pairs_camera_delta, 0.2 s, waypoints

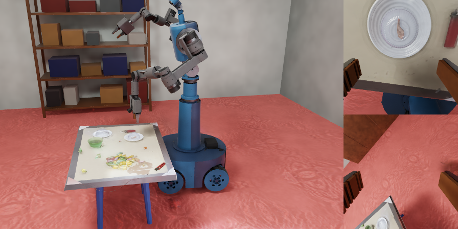R -447 -637 2484, -78 61 16, 35 21 91, 68. L -234 30 2043, 0 94 34, -35 -32 88, 68. Base. Camera 865, 0 -94 -34

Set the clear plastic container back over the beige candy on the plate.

done
